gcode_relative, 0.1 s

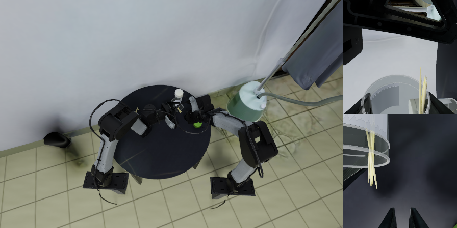R 340 -80 74, 35 51 -78, 43 -83 -35, 14. L 383 -30 106, 54 -84 -5, -3 4 -100, 48. Camera -159 5 962, 50 0 -87, 4 -100 2

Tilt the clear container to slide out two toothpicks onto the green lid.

T1 G91 G1 X0.0 Y1.6 Z-0.4 A0.0 B0.0 C0.0 S12.8
T2 G91 G1 X0.0 Y0.0 Z0.0 A0.0 B0.0 C0.0 S42.9
